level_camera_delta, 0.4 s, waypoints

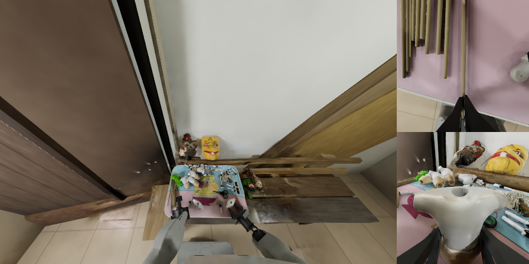R 219 903 198, -63 4 77, 78 1 63, 44. L -121 940 153, -10 98 19, 96 5 26, 3. Base. Camera 957, 0 70 72, 100 0 0

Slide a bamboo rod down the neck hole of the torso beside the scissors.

R500500500500500500493 L508497471498499495497 B500500500
